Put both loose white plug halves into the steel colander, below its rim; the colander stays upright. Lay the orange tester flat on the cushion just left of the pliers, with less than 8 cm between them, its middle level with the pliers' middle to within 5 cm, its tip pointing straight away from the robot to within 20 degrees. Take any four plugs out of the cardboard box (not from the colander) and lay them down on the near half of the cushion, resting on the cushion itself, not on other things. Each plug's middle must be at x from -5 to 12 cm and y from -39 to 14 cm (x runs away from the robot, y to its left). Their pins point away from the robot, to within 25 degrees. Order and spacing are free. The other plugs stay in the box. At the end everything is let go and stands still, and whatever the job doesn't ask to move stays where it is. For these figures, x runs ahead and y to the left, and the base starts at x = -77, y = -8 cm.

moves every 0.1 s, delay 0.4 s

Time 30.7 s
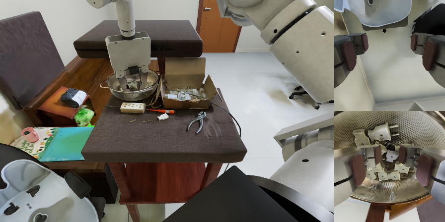C540 R460608419491596526407501464051e536498343 L345625268504600496599495488102e338584229 E465540

hold
hold
hold
hold
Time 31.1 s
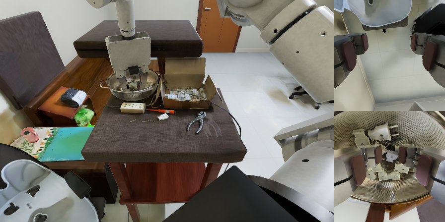C540 R460608419491596526407501464051e536498343 L345625268504600496599495488102e338584229 E465540

hold
hold
hold
hold
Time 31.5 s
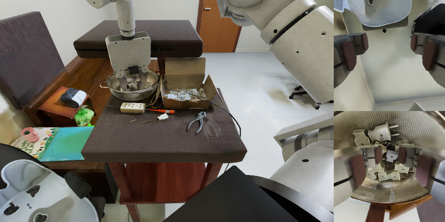C540 R460608419491596526407501464050e536498343 L345625268504600496599495488102e338584229 E465540

hold
hold
hold
hold
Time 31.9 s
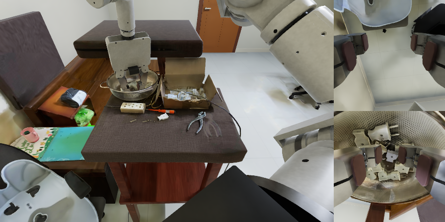C540 R460608419491596526407501464048e536498343 L345625268504600496599495488102e338584229 E465540

hold
hold
hold
hold
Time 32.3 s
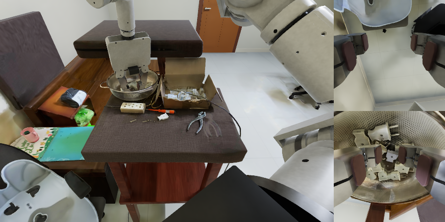C540 R460608419491596526407501464047e536498343 L345625268504600496599495488102e338584229 E465540

hold
hold
hold
hold
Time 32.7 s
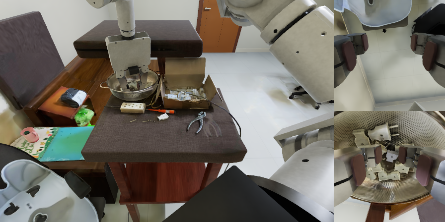C540 R460608419491596526407501464046e536498343 L345625268504600496599495488102e338584229 E465540

hold
hold
hold
hold
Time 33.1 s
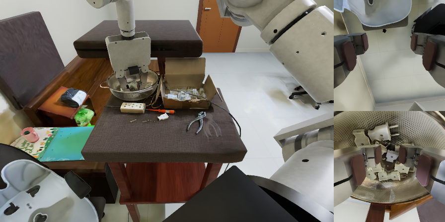C540 R460608419491596526407501464046e536498343 L345625268504600496599495488102e338584229 E465540

hold
hold
hold
hold
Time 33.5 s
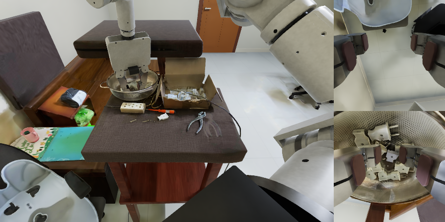C540 R460608419491596526407501464047e536498343 L345625268504600496599495488102e338584229 E465540

hold
hold
hold
hold
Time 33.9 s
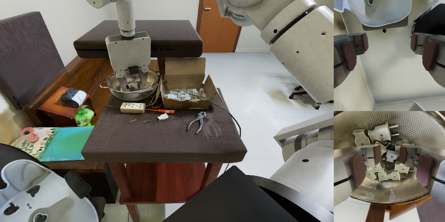C540 R460608419491596526407501464047e536498343 L345625268504600496599495488102e338584229 E465540

hold
hold
hold
hold
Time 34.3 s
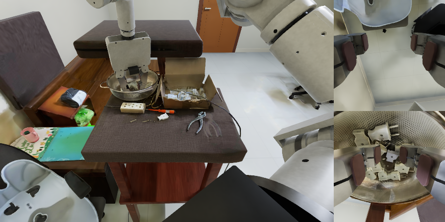C540 R460608419491596526407501464048e536498343 L345625268504600496599495488102e338584229 E465540

hold
hold
hold
hold
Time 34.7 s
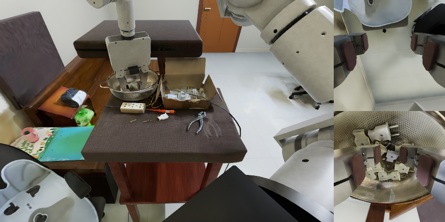C540 R460608419491596526407501464049e536498343 L345625268504600496599495488102e338584229 E465540

hold
hold
hold
hold
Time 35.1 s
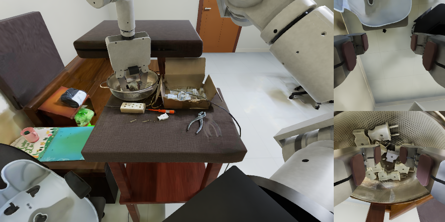C540 R460608419491596526407501464051e536498343 L345625268504600496599495488102e338584229 E465540

hold
hold
hold
hold
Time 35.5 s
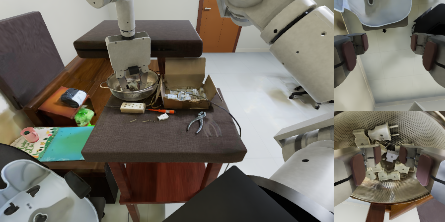C540 R460608419491596526407501464051e536498343 L345625268504600496599495488102e338584229 E465540

hold
hold
hold
hold
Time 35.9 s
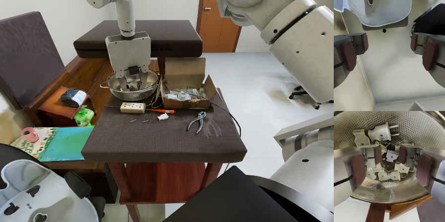C540 R460608419491596526407501464050e536498343 L345625267504600496599495488102e338584229 E465540

hold
hold
hold
hold
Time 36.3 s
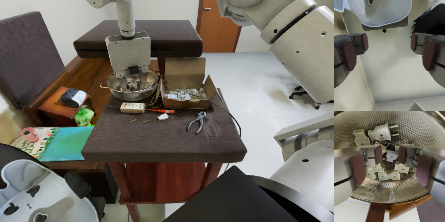C540 R460608419491596526407501464051e536498343 L345625267504600496599495488102e338584229 E465540

hold
hold
hold
hold
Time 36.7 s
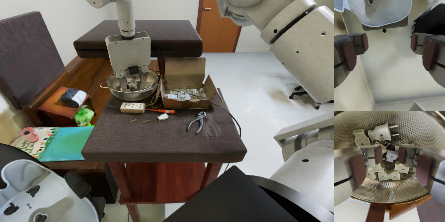C540 R460608419491596526407501464050e536498343 L345625267504600496599495488102e338584229 E465540

hold
hold
hold
hold
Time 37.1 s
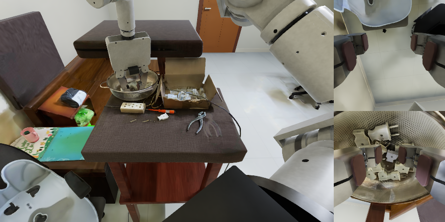C540 R460608419491596526407501464048e536498343 L345625267504600496599495488102e338584229 E465540

hold
hold
hold
hold
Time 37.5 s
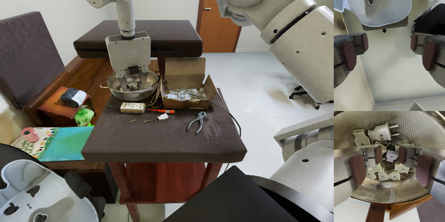C540 R460608419491596526407501464047e536498343 L345625267504600496599495488102e338584229 E465540

hold
hold
hold
R502483496
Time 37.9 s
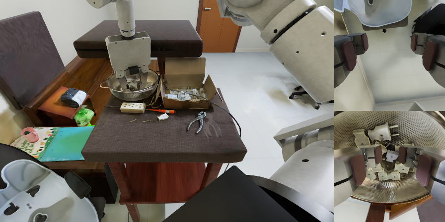C540 R460608419491596526407501464047e536498343 L345625267504600496599495488102e338584229 E465540

R504468492
R506459485
R510456479
R520469467496507501507
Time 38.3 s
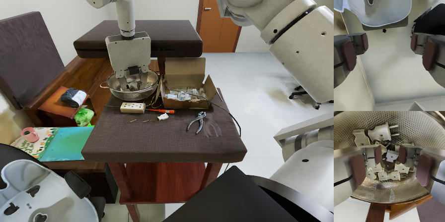C540 R462606418492596526407502464046e537497342 L345625267504600496599495488102e338584229 E465540

R529485456491513501506
R535501455489514499508
R538513456489515499511e524484494
R543519462491515498511
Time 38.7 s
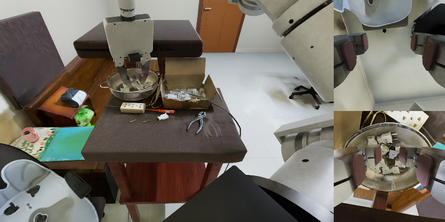C540 R465591410492597524406500466052e541491338 L345625267504600496599495488102e338584229 E465540

R549521469492514497513
R542521478493511498500e532493509
R533520485494509498500e527498514
R518519492496505499500
